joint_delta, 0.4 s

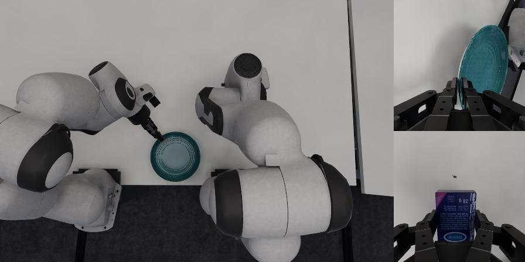R joints -2 -10 5 -169 3 159 36, 327 -238 99, 0 0 -100, -99 -16 0, 48. L joints -14 8 -13 -159 -56 130 29, 183 20 66, -54 -47 -70, -54 -44 72, 6. Camera 77 -117 1206, 11 0 -99, 0 -100 0

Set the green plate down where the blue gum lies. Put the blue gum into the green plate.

R504494481498478495361460 L488551471572376549437494
